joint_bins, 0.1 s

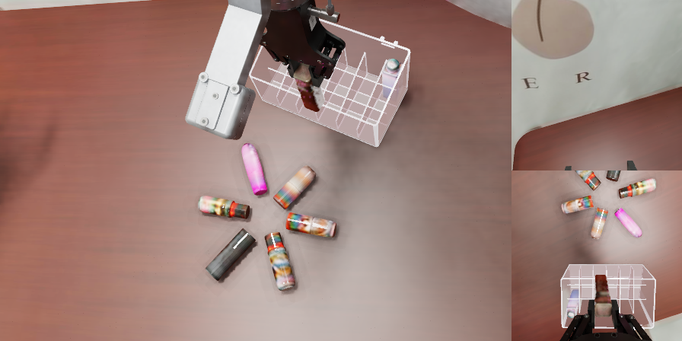R joints 111 23 -128 -81 19 -18 66, 454 -110 162, 0 -1 -100, 42 91 -1, 19. L joints 7 20 -20 -118 2 54 -41, 471 325 166, 80 -20 -57, -27 -96 -4, 70. Camera 146 -203 707, 33 23 -92, 8 -97 -22

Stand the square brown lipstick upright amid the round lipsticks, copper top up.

132 128 130 109 131 145 125 52 128 128 128 128 128 128 128 255
